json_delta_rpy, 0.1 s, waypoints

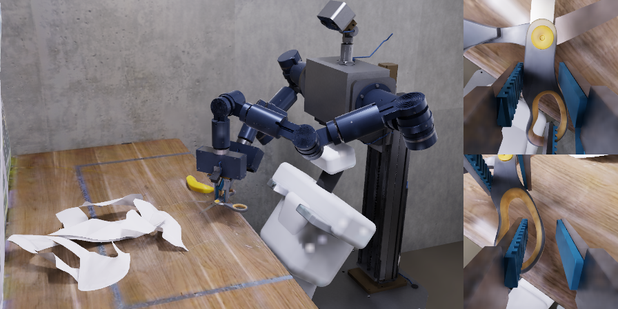R 480 70 84, 54 34 -77, 53 -85 0, 23. L 509 125 78, -1 -2 -100, 66 -75 1, 28. Camera 1039 1677 825, -32 -88 -34, -94 34 0

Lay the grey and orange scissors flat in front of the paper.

{"right": {"position": {"x": -2.7, "y": -4.6, "z": 12.6}, "rotation": {"roll": 0.0, "pitch": 0.3, "yaw": -0.2}, "grip": 0.24}, "left": {"position": {"x": -0.7, "y": 0.0, "z": -0.2}, "rotation": {"roll": 0.3, "pitch": 0.3, "yaw": -0.2}, "grip": 0.00}}
